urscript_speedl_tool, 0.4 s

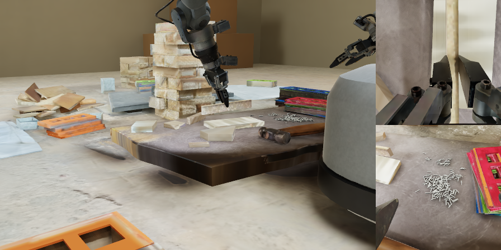R 448 77 1096, -54 60 59, 73 -2 68, 101. L 117 192 1113, 34 92 17, 44 0 -90, 11. Camera 260, 0 23 97, 100 1 0

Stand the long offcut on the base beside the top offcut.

speedl(in_tool([0.000, 0.000, 0.000, 0.00, 0.00, 0.00]), a=5) # right
rq_move(0) # right
speedl(in_tool([0.010, -0.024, 0.030, -0.02, -0.04, 0.05]), a=5) # left
rq_move(247) # left
